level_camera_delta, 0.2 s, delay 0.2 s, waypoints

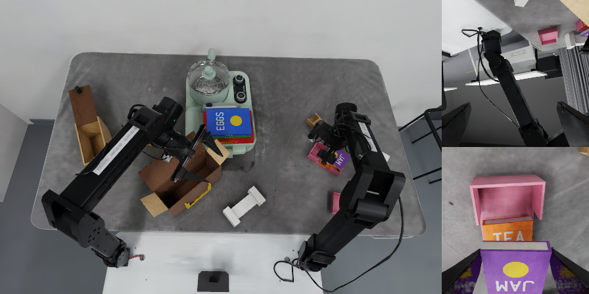R 434 869 352, 20 98 3, 60 -15 79, 59. L 3 680 226, 80 49 -35, 46 -12 88, 76. Camera 941, 4 92 39, 100 -4 0

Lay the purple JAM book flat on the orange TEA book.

R502516497502499502459 L500499500501500500499
